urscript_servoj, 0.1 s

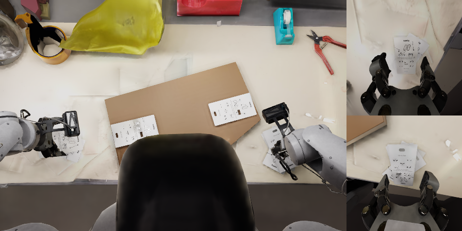R joints -43 -11 13 -121 -22 27 58, 268 -332 52, 11 -3 -99, 36 -93 7, 86. L joints 23 -12 11 -103 54 -33 -19, 289 338 45, 9 -31 -95, -98 -21 -2, 85. Camera 118 2 1316, 19 0 -98, 0 -100 0
servoj([-0.7543, -0.1841, 0.2322, -2.1045, -0.3774, 0.4699, 1.0054]) # right
rq_move(74) # right
servoj([0.4043, -0.2104, 0.1995, -1.7980, 0.9484, -0.5736, -0.3265]) # left
rq_move(75) # left

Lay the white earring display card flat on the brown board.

servoj([-0.7725, -0.2416, 0.2024, -2.0831, -0.4427, 0.5291, 1.0080]) # right
rq_move(82) # right
servoj([0.4338, -0.2615, 0.2165, -1.7424, 0.9687, -0.5381, -0.2931]) # left
rq_move(81) # left
